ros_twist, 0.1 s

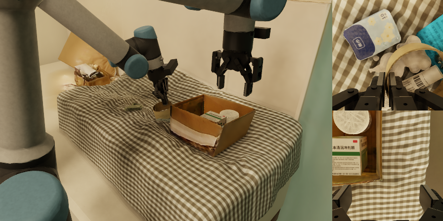R 546 -234 401, -3 -7 -100, 1 -100 7, 74. L 622 123 208, 21 -15 -97, -87 -48 -12, 4. Camera -44 -591 699, 60 64 -48, 73 -69 0

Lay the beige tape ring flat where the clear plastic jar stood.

right_twist: {linear: {x: 0.000, y: 0.000, z: 0.000}, angular: {x: 0.00, y: 0.00, z: 0.00}}
right_gripper: {position: 0.074}
left_twist: {linear: {x: 0.019, y: 0.070, z: 0.118}, angular: {x: 0.08, y: 0.09, z: 0.00}}
left_gripper: {position: 0.000}
